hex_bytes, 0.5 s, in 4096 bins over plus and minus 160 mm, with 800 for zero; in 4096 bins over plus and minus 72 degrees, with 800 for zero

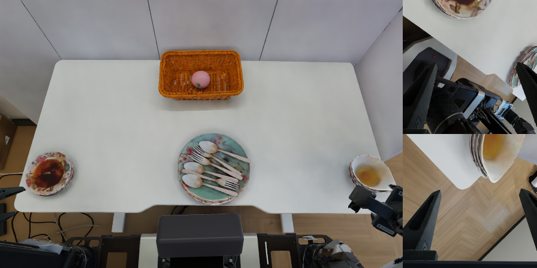R 472 704 139, 28 83 48, 41 -56 72, 83. L -478 702 136, 39 79 48, 51 -62 60, 85. Camera 856, 0 90 43, 100 0 0

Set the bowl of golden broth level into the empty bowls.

done
